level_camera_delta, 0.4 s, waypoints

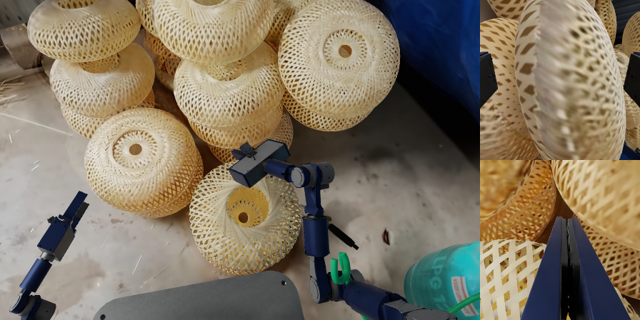R 68 955 435, -45 74 51, 76 1 65, 0. L -398 1034 294, 31 12 94, 25 -97 4, 86. Camera 1270, 8 91 40, 100 -8 0

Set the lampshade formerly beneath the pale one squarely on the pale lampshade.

R425551533498504498500 L454510581504488497501
